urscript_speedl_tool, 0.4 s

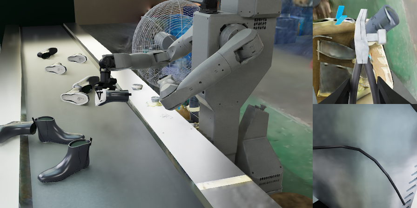R -292 675 1936, 0 88 -47, -83 -27 -50, 58. L 155 750 2168, 46 67 58, 82 -57 1, 36. Camera 854, 0 34 94, 100 0 0

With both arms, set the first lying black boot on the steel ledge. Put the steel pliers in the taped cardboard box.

speedl(in_tool([0.000, 0.000, 0.000, 0.00, 0.00, 0.00]), a=5) # right
rq_move(204) # right
speedl(in_tool([-0.020, 0.000, 0.065, 0.10, -0.11, -0.04]), a=5) # left
rq_move(255) # left
